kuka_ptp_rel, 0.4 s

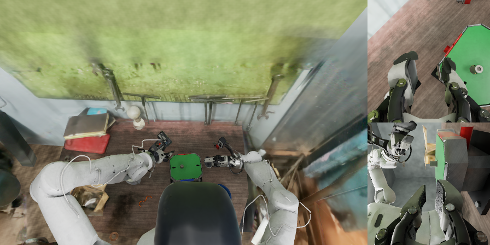R joints -24 -54 -5 -43 84 -34 79, 454 -117 120, 1 100 -3, 0 -3 -100, 14. L joints -28 -54 52 -108 -14 13 8, 494 76 176, 58 -56 -59, -72 -70 -4, 33. Camera 78 20 1211, 49 -1 -87, 1 -100 2

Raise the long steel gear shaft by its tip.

R: GRIP(13.5)
L: PTP_REL {A1 -3.00, A2 -0.78, A3 -0.85, A4 1.42, A5 6.63, A6 -13.24, A7 -6.08}
L: GRIP(33.9)
